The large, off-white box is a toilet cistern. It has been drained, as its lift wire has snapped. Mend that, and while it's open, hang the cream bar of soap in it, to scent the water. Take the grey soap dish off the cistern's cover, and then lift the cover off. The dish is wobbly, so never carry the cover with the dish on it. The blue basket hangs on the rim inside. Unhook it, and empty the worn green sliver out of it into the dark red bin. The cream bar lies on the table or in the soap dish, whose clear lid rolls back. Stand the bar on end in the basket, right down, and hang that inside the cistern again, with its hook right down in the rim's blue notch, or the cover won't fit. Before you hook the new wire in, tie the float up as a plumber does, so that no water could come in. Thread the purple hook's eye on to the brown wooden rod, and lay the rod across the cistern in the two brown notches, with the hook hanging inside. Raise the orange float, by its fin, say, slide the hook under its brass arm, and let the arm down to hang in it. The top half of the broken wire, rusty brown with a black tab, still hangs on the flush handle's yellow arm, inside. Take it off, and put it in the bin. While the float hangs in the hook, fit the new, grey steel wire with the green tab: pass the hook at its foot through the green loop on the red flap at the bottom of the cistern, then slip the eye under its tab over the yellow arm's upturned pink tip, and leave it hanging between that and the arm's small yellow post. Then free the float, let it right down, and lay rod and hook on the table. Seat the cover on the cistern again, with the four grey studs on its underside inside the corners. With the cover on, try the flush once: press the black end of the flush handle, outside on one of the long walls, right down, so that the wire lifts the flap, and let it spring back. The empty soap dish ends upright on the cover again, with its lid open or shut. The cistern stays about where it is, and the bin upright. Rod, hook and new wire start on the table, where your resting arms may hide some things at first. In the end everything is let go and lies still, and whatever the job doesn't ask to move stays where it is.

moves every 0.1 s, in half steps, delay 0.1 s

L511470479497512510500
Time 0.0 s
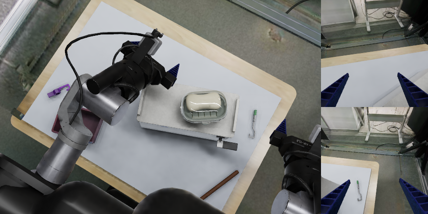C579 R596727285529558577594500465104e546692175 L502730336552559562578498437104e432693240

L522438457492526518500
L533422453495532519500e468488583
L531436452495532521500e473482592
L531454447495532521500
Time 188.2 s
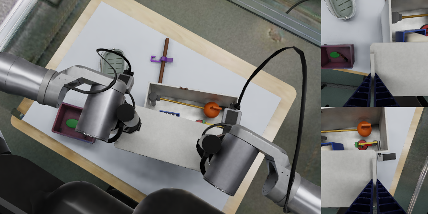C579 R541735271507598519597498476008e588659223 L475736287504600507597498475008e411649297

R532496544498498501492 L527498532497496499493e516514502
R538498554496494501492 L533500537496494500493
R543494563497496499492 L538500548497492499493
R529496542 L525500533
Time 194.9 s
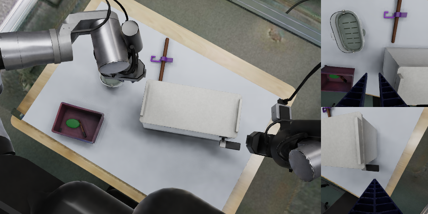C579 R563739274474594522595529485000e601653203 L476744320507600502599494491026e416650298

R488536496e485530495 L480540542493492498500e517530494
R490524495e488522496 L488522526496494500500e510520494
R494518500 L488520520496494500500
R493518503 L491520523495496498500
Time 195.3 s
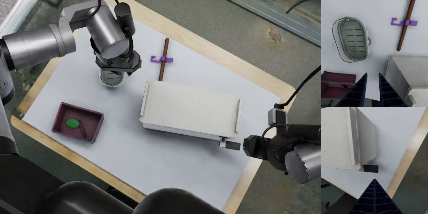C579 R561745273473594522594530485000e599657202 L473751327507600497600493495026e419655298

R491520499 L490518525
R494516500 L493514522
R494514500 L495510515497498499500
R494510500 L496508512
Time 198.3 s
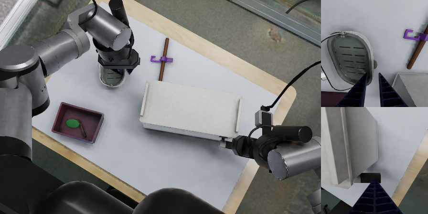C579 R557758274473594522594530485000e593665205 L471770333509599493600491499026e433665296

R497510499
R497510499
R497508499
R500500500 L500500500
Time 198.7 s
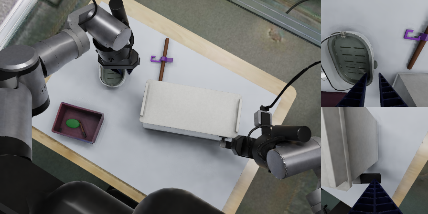C579 R557759274473594522594531485000e593665205 L471770333509599493600491499026e433665296

R500500500
R502492499
R504492499
R502494499
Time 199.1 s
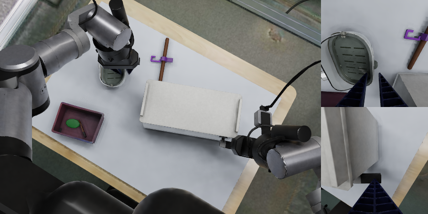C579 R557758274473594522594531485000e593665205 L471770333509599493600491499026e433665296

hold
hold
hold
hold
R502502499 L498500501500500500475
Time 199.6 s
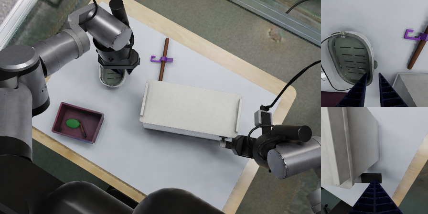C579 R557758274473594522594531485000e593665205 L471770333509599493600491499026e433665296

R502504499 L497502499500500500475
R502506499 L497502499500500500489
R500506500 L497502499500500500495
R498506501 L497502499500500500495
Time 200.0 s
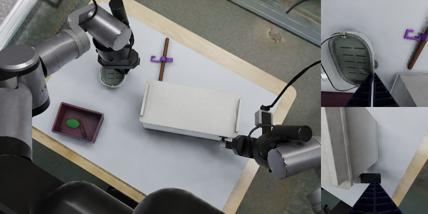C579 R557758274473594522594530485000e593665205 L471770333509599493600491499006e433665296

R498504501 L497502499500500500495
hold
hold
hold
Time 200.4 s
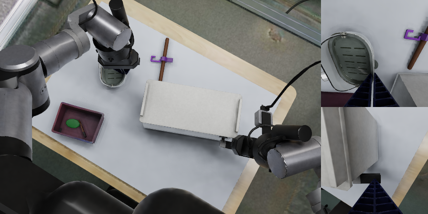C579 R557759274473594522594530485000e593665205 L471770333509599493600491499006e432664296

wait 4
R502492499 L499472498
R506484498 L499444498
R509482496 L511426500499496498495
R509486496 L518426495499494498495
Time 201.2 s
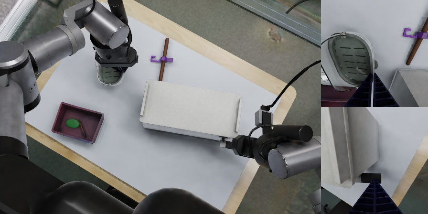C579 R557757274473594522594531485000e594664205 L470763333508599493600492500006e428661297

R509486496 L517428494501494497495
R518464495 L521412492501492497495
R526442496 L522398491499488498495
R547430493502500499540 L527390492501488497495
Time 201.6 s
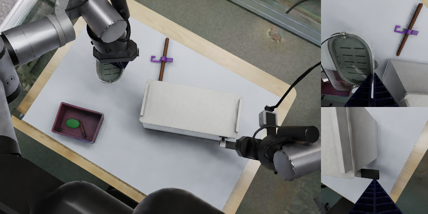C579 R559752273473594522594531485000e596661203 L472746331508599493599492508006e420653299

R561432481503500501540 L528392489501490497495
R575438473502502499539 L545404478501488497495e496480506
R574444470499502498519 L563416468502484499495e511492506
R544468481499500498506 L570450460501488497495
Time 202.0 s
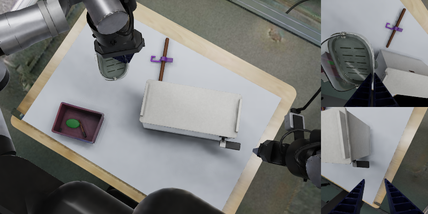C579 R574738268473594522594531485049e603653196 L480724327509599494597492522006e418647301

R516490496e501502491 L569476463501490497495
Re497508497 L563490463500490500495
L564494465502492499495
L563496463502492499495
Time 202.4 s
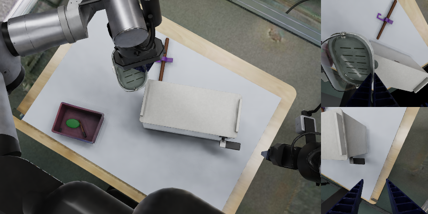C579 R575737267473594522594531485049e604651194 L492722320510599496595492529006e424648303

L562498461500492500495
L563498463499492498495
L563498463501492497495
L563498463502492499495
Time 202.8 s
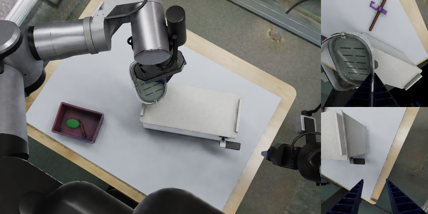C579 R575737267473594522594531485049e604651194 L506722312511599497592491537006e434652303

L564500461500492500495
L559500465500490500495
L551500472500492500495
L538498481502494499495
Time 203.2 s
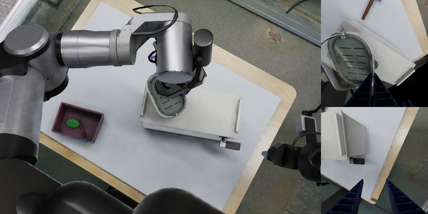C579 R576736267473594522594531485049e604651194 L517723305511599497590491543006e443655303

L524512489
L514522492
L510522494
L507518495500498500495
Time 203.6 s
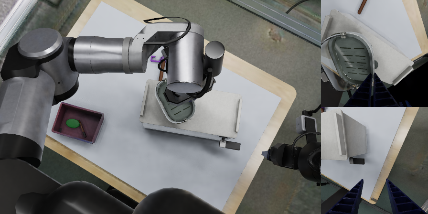C579 R576736267473594522594531485049e604651194 L521726302511599498589491544006e448657302

L507514495
L507512495e507496502
L506510498500498500495e507494502
L503508501
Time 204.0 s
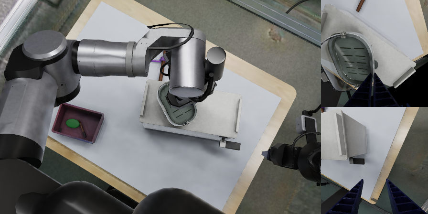C579 R576736267473594522594531485049e604651194 L522729301511599498589491545006e449658301

L501510502
L503510501
L502506499
hold
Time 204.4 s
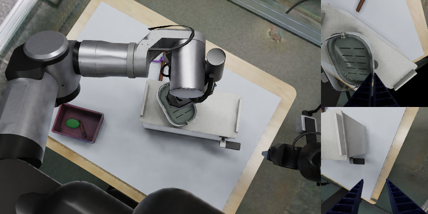C579 R576736267473594522594531485049e604651194 L523731301511599499588491546006e449658301

hold
hold
L500500500498500501519
L500500500498500501519
L500498500500500500513
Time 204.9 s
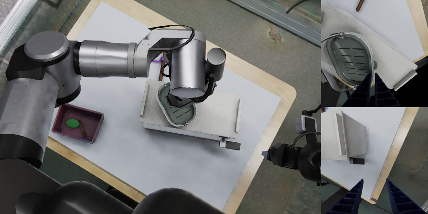C579 R576736267473594522594531485049e604651194 L523731301511599498588491546017e449658301

hold
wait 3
L493452503
L487408505
L472424517501500497527
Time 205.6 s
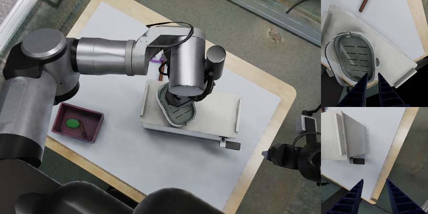C579 R576736267473594522594531485049e604651194 L521725301510599498588492546024e447656302

L450462526501500497527
L436478529500500500514
L439482525
L438486528
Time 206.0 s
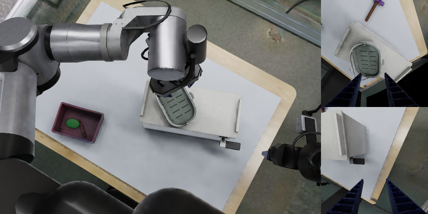C579 R576736267473594522594531485049e604651194 L511716307511599499588491546050e438651305

L441490525
L463492516
L470494511e472478500
L471494513e472476500
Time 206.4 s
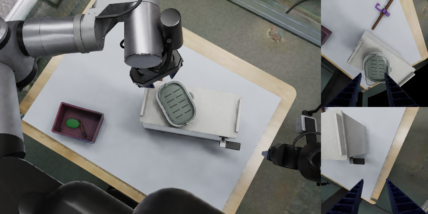C579 R576736267473594522594531485049e604651194 L500714311511599499588491546050e428647304

L470494516
L478496509
L481496507
L485496506
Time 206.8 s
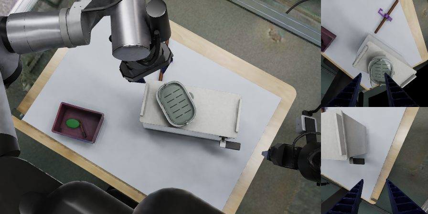C579 R576736267473594522594531485049e604651194 L494713314511599499588491546050e423644304

L489496504
L491498504
L489498504
L489496504
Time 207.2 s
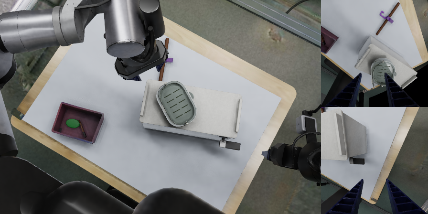C579 R576736267473594522594531485049e604651194 L492713316511599499588491546050e420642303

L493496503
hold
hold
hold
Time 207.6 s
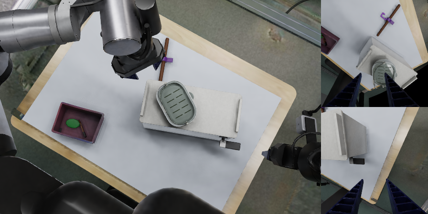C579 R576736267473594522594531485049e604651194 L491713316511599499588491546050e419642303

hold
hold
hold
hold
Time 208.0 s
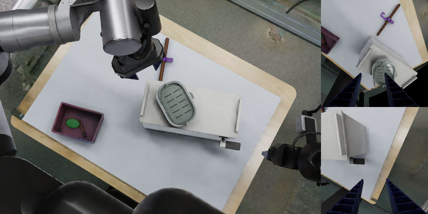C579 R576736267473594522594531485049e604651194 L491713316511599498588491546050e419642303

hold
hold
hold
hold
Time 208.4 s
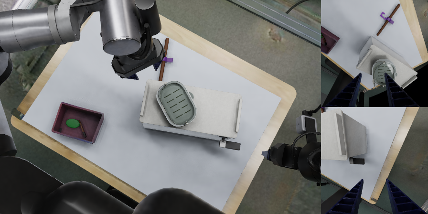C579 R576736267473594522594531485049e604651194 L491713316511599498588491546050e419642303

hold
hold
hold
hold
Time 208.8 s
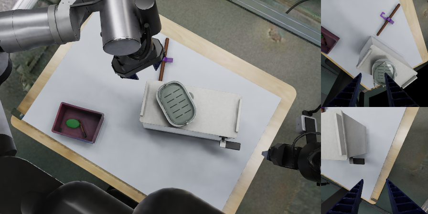C579 R576736267473594522594531485049e604651194 L491713316511599498588491546050e419642303

done
